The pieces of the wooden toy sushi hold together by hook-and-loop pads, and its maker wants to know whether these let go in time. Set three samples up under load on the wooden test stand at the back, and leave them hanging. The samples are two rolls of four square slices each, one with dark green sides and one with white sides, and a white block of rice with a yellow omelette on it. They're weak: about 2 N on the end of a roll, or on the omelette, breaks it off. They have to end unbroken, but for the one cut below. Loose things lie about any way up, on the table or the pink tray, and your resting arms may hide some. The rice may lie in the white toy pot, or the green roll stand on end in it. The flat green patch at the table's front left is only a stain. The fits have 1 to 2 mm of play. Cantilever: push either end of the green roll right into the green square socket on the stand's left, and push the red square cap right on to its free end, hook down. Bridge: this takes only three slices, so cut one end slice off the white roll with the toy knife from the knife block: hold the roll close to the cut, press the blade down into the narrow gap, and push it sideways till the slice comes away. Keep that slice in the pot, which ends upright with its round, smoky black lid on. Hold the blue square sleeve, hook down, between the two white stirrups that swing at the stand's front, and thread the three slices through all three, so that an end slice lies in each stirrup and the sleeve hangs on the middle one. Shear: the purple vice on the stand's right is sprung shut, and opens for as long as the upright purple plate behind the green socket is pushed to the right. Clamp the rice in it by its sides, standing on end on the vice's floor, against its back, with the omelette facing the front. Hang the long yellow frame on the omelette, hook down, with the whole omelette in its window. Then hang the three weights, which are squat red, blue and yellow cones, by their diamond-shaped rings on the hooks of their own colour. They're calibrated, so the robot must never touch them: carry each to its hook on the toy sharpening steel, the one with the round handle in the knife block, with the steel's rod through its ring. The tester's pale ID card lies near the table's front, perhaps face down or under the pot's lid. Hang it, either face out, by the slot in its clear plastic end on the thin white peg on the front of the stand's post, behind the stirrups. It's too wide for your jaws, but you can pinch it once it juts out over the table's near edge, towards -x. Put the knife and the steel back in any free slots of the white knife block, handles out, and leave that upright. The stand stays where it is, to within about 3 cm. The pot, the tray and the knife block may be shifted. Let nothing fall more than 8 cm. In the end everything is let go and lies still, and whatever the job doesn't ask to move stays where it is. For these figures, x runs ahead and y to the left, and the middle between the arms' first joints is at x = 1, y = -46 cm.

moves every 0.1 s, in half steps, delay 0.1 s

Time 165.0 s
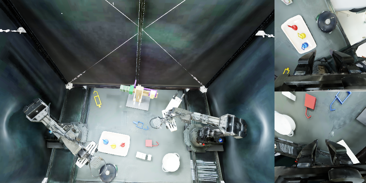C564 R559773315496599486471512595026 L438773266517598488446500416049

R458528432505518496500
R452524431505518496500
R451524429506518498500
R452524428506518498500
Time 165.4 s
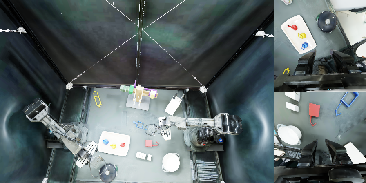C564 R552777303498599489485511598026 L438773266517598488446500416049

R452524428506518498500
R467514450504510499500
R467514450504510502500
R462518444506516501500
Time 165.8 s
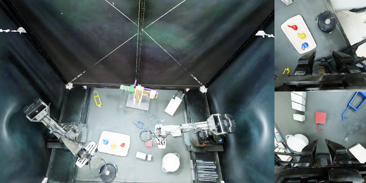C564 R546781293500600492495508600026 L438773266517598488446500416049

R454522430506518501500
R469516446504510502500
R470516448504510502500
R466516446504514502500
